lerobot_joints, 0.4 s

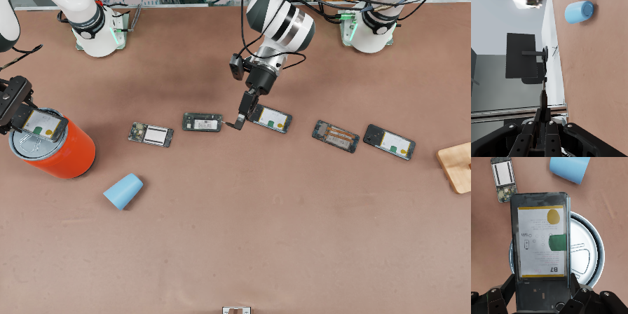R joints -7 -13 0 -137 2 124 -77, 456 -576 252, 1 2 -100, 94 -35 0, 76. L joints -47 15 -9 -130 142 132 -67, 471 20 228, 87 -44 -22, -20 9 -97, 10. Camera 856 27 1047, -33 -2 -94, 0 100 -2
{"right_j1.pos": -6.9, "right_j2.pos": -13.0, "right_j3.pos": 0.1, "right_j4.pos": -137.4, "right_j5.pos": 1.8, "right_j6.pos": 123.8, "right_j7.pos": -76.6, "right_grip.pos": 86, "left_j1.pos": -46.8, "left_j2.pos": 15.2, "left_j3.pos": -9.0, "left_j4.pos": -130.3, "left_j5.pos": 141.6, "left_j6.pos": 131.6, "left_j7.pos": -67.3, "left_grip.pos": 11}

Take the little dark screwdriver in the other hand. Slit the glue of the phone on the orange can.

{"right_j1.pos": -7.9, "right_j2.pos": -7.9, "right_j3.pos": -0.1, "right_j4.pos": -136.7, "right_j5.pos": -0.2, "right_j6.pos": 127.8, "right_j7.pos": -73.8, "right_grip.pos": 50, "left_j1.pos": -46.0, "left_j2.pos": 14.4, "left_j3.pos": -9.2, "left_j4.pos": -131.0, "left_j5.pos": 142.7, "left_j6.pos": 132.6, "left_j7.pos": -68.1, "left_grip.pos": 0}
